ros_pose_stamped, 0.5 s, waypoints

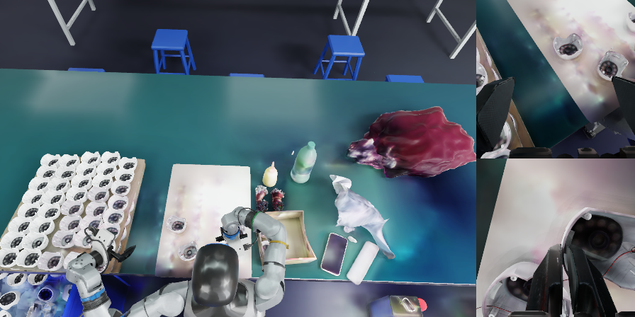R 216 -30 40, -21 -8 -97, -37 93 0, 4. L 169 334 232, 70 -43 -57, -51 -86 2, 82. Camera -148 -29 1180, 57 -1 -82, 1 -100 2
right_pose: {position: {x: 0.2157, y: -0.0302, z: 0.0396}, orientation: {x: 0.186, y: -0.976, z: 0.021, w: 0.112}}
right_gripper: {position: 0.0043}
left_pose: {position: {x: 0.1685, y: 0.3345, z: 0.2319}, orientation: {x: 0.856, y: -0.230, z: 0.443, w: 0.132}}
left_gripper: {position: 0.0818}

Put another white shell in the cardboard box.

right_pose: {position: {x: 0.2152, y: -0.0301, z: 0.0620}, orientation: {x: 0.184, y: -0.976, z: 0.018, w: 0.113}}
right_gripper: {position: 0.0000}
left_pose: {position: {x: 0.1686, y: 0.3344, z: 0.2320}, orientation: {x: 0.856, y: -0.230, z: 0.443, w: 0.132}}
